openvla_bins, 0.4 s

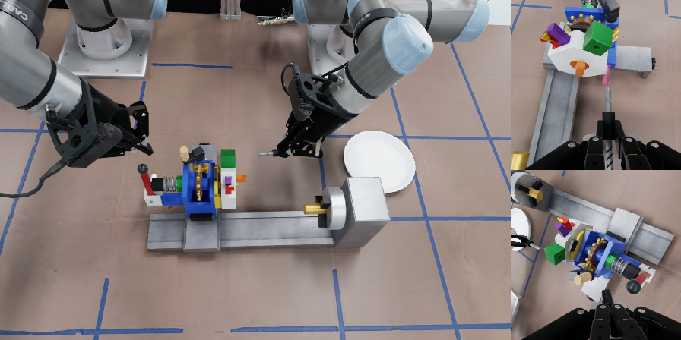R -193 -39 637, 40 33 86, -81 57 16, 0. L 59 -42 736, -54 47 70, -14 -87 48, 14. Camera 792, 5 -49 -87

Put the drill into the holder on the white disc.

115 131 127 137 156 134 0 117 133 116 128 133 136 1
